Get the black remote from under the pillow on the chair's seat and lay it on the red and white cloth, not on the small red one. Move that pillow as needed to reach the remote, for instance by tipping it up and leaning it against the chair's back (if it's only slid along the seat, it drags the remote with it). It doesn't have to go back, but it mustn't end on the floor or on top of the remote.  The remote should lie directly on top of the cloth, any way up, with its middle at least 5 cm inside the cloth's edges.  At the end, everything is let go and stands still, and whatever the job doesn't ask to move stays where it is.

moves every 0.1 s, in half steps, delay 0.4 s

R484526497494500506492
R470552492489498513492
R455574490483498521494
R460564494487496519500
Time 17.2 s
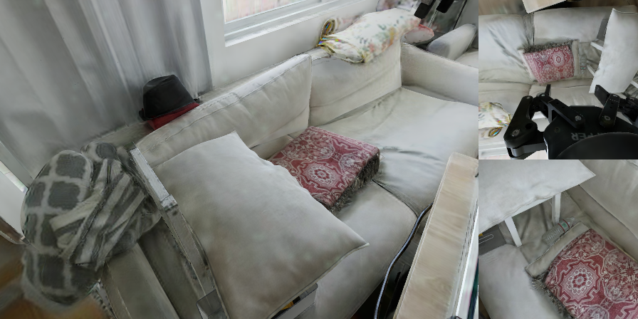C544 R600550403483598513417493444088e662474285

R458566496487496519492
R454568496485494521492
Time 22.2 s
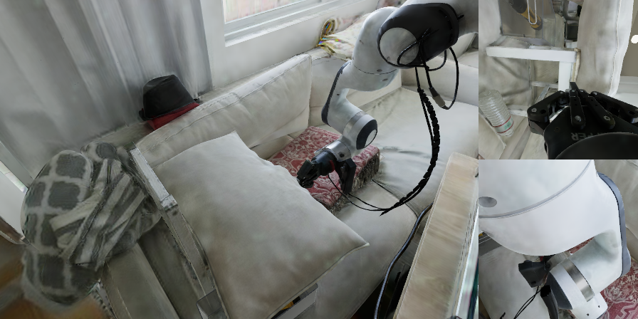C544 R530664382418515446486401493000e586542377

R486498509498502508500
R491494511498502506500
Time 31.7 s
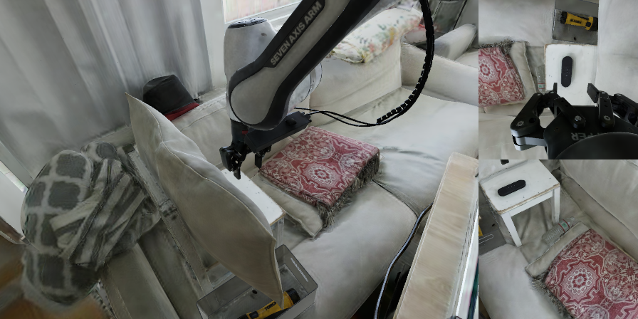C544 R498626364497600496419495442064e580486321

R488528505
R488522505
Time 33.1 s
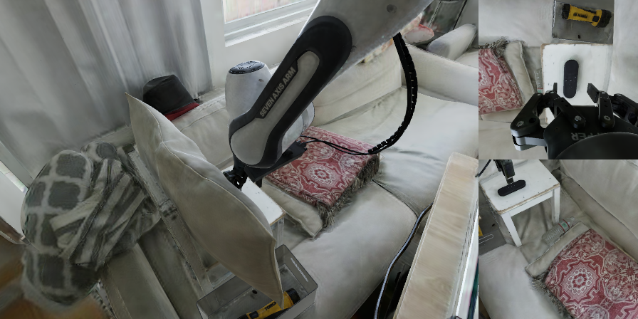C544 R498642363497600497418496443064e571496323

R500496498
R500496496
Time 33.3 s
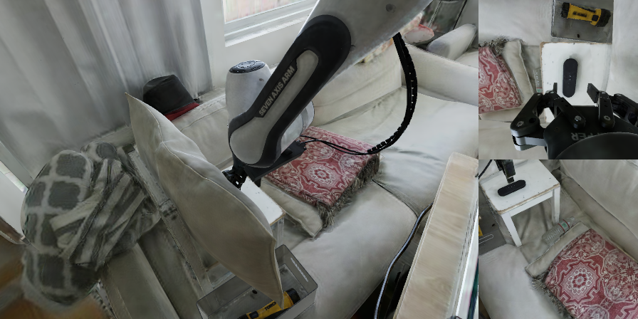C544 R497642364496600497418495443064e572496323

R502496496
R502496498
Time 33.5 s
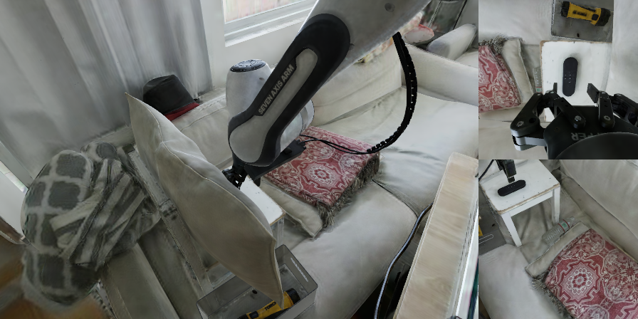C544 R497642364496600497418495442064e572496323

R502496498
R502496498
R502496498
R502496498
R502496498
R502496498
R502496498
R502496498
R504496498
R504496498
R504496498
R504496498
R504496498
R504496498
R504498498
R504498498
R504500498
R504500498
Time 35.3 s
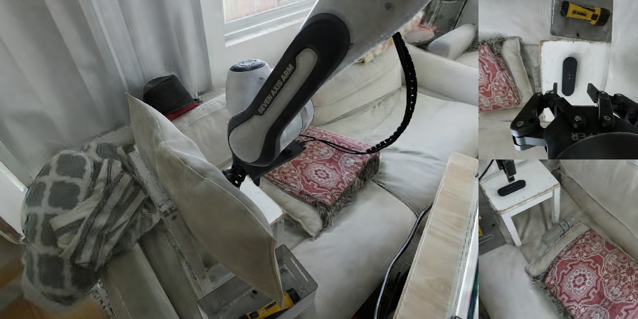C544 R497642364495600497419494442064e572495323

R500528496
R496550496
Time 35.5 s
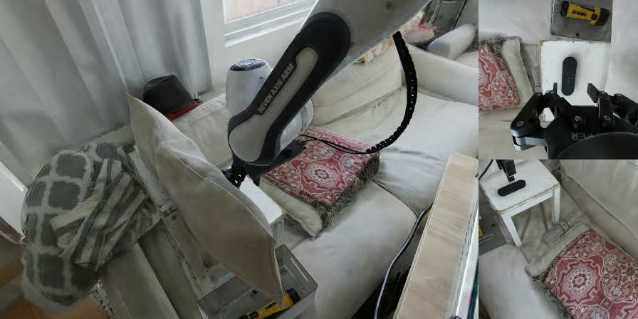C544 R497642364495600497419494442064e572495323

R494566496
R490574503
R488568507
R482560509
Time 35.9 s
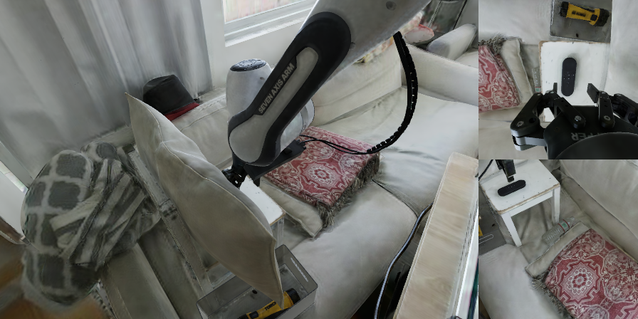C544 R497642363495600496419494442064e572496323

R480552509
R480546509
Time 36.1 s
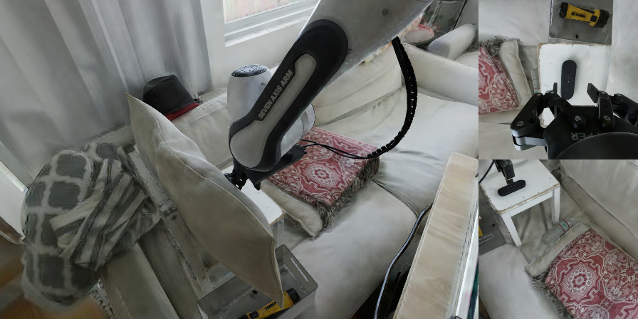C544 R498646362495600496419494442064e570498324

R480542509
R482542509
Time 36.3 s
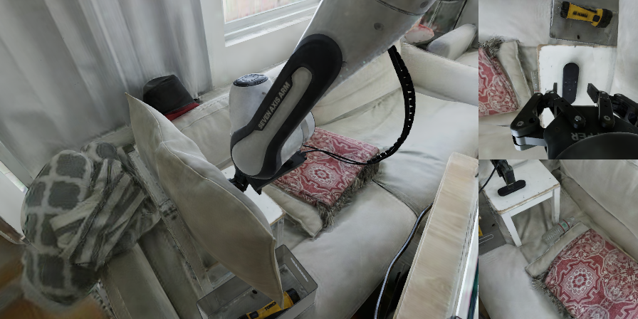C544 R498649362496600496418494442064e569499324

R482540509
R482540509
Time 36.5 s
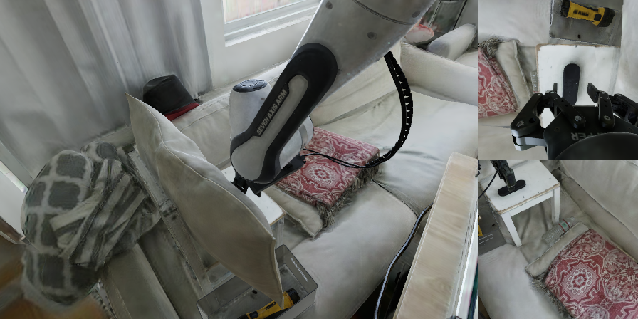C544 R498652362496600496418494442064e568501325

R485538511
R485532511
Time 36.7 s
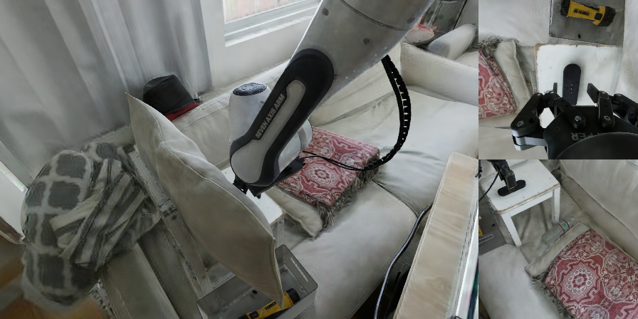C544 R497654362496600496418494442064e567503325

R484526509
R484522509
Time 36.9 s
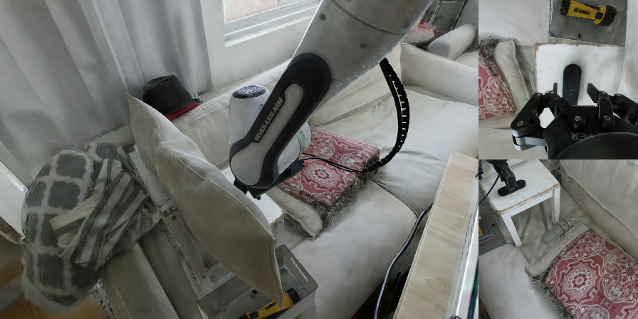C544 R497655361496600496418494442064e566503325

R486520509
R486520509
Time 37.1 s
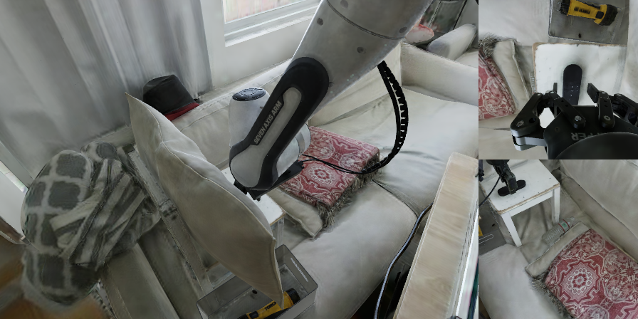C544 R497656362496600496418494442064e566504326

R488520509
R488520507
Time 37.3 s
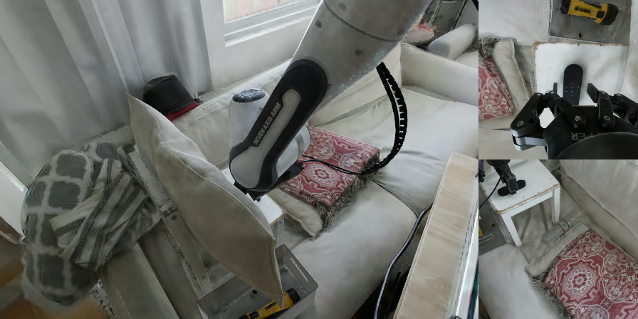C544 R497657362496600496418494442064e566505326

R488520507
R488520507
R488520509
R488520509
R488518509
R490516507
R490514507
R492514504
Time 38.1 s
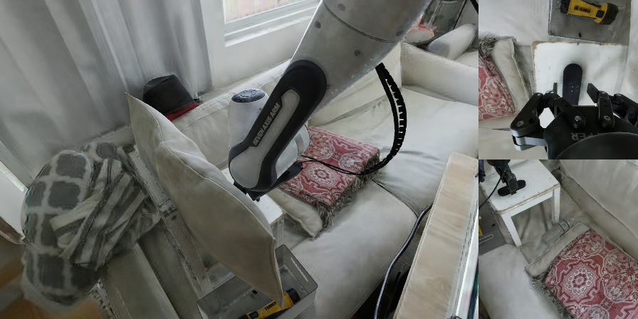C544 R496657362495600496418494442064e565505326

R492512504
R492512504
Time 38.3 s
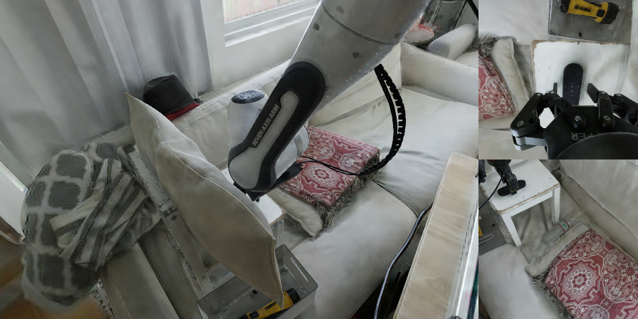C544 R496657362496600497418494442064e565506326

R492512504
R492512504
R492512504
R492512504
R494510504
R496506504
R498502502
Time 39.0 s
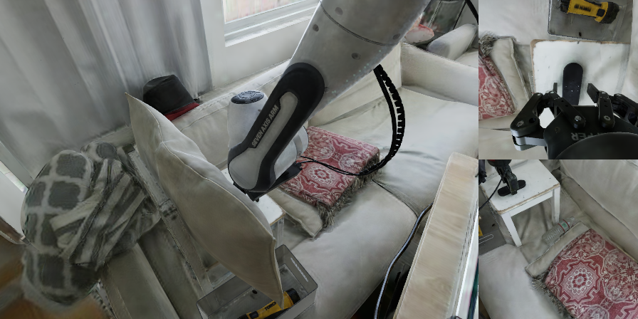C544 R496658362495600497419494442064e565506326

hold
hold
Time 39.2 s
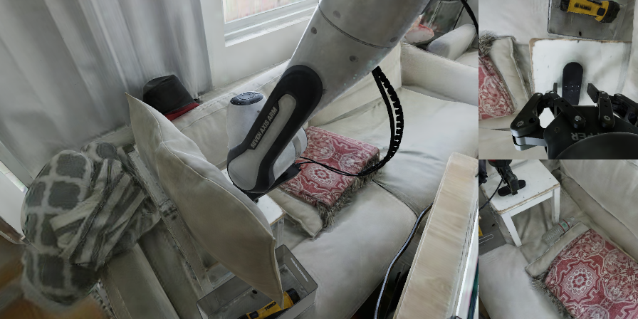C544 R496659362495600497419494442064e564507326

hold
hold
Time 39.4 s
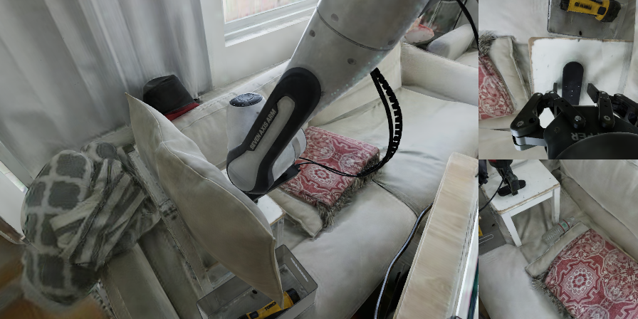C544 R495659363496600497419495442064e564507326

R500500500500500498460
R500500500500500498460
R500500500500500498460
R504502498500500498460
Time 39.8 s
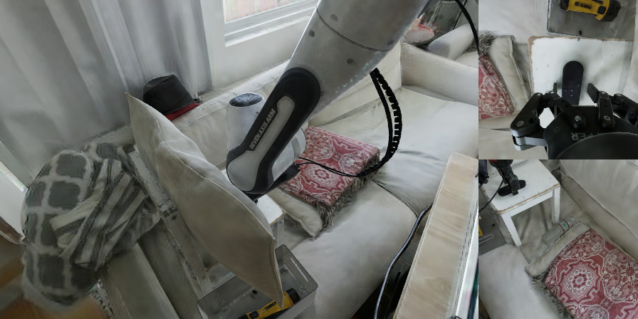C544 R495659363495600497419494442064e564508326

R506504498500500498460
R506504496500500498463
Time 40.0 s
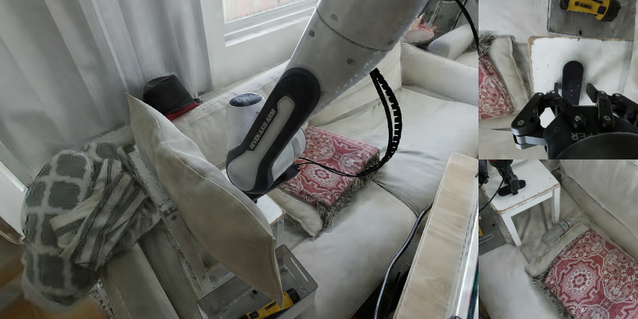C544 R495659363495600497419494442056e564508326

R506504496500500498463
R506504496500500498463
